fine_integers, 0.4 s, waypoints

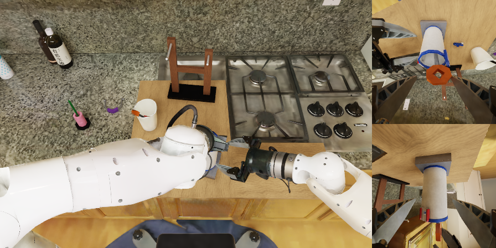R 391 -89 143, 40 81 -43, -90 44 -1, 84. L 402 -27 238, 64 -16 -75, 25 97 0, 72. Camera -3 -2 877, 57 4 -82, 3 -100 -3
39111,-8860,14330,-11119,17617,6890,8405,40196,-2690,23765,3089,24035,-1115,7186

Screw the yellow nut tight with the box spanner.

40582,-5312,12332,-11120,17602,7009,8480,40825,-2017,22780,2361,23440,-1899,7305
